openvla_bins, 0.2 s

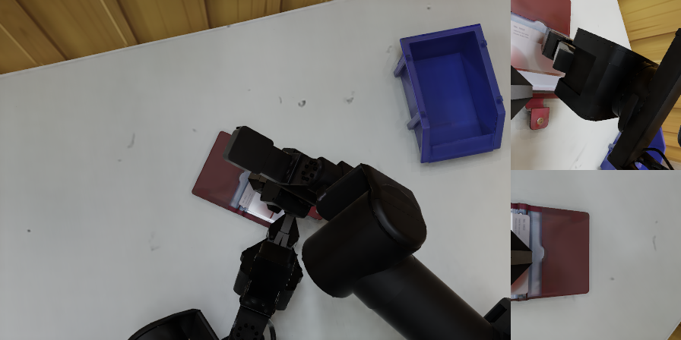R 8 13 939, -44 -4 90, 41 -90 16, 0. L 45 81 922, 30 -68 67, 93 35 -7, 0. Camera 954, 0 -19 -98

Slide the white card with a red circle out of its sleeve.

124 126 127 128 128 128 0 128 128 128 128 128 128 0
